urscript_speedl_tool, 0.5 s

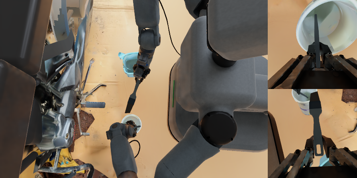R 30 1136 296, -16 87 -46, -94 1 35, 20. L 18 1242 50, 28 95 14, -22 -8 97, 10. Camera 1383, 0 98 22, 100 0 0

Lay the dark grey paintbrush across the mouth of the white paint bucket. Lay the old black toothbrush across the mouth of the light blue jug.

speedl(in_tool([0.000, 0.000, 0.000, 0.00, 0.00, 0.00]), a=5) # right
rq_move(255) # right
speedl(in_tool([-0.004, 0.000, -0.020, 0.00, 0.01, 0.00]), a=5) # left
rq_move(255) # left
